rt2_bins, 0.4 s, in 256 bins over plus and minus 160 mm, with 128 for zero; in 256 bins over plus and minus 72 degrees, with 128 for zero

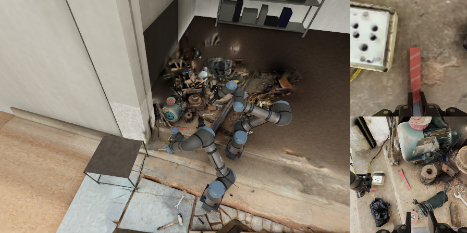R 377 -337 723, 48 1 -88, -2 -100 -2, 26. L 567 -27 178, -1 0 -100, -100 -10 1, 12. Camera 35 817 1882, 34 -55 -76, -85 -53 0

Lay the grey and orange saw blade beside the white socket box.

0 128 128 128 128 128 128 179 128 128 121 128 128 128 254
